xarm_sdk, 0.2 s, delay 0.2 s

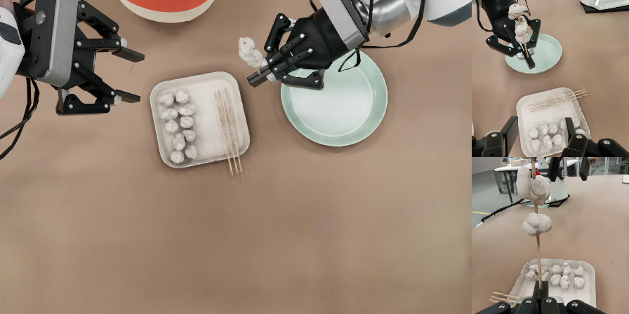R 262 -71 117, -42 81 -40, 90 43 -8, 3. L 231 102 201, -2 -72 -70, -100 6 -2, 53. Camera 1 -1 858, 19 -5 -98, 0 -100 5
right.set_servo_cartesian([261.7, -71.2, 117.2, -169.2, -65.7, 105.5])
right.set_gripper_position(24)
left.set_servo_cartesian([231.1, 102.4, 200.5, -178.0, -45.9, -94.8])
left.set_gripper_position(503)

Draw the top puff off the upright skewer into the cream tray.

right.set_servo_cartesian([275.4, -53.5, 96.3, -179.0, -77.9, 117.5])
right.set_gripper_position(1)
left.set_servo_cartesian([272.6, -13.6, 248.5, -179.4, -45.0, -93.1])
left.set_gripper_position(500)
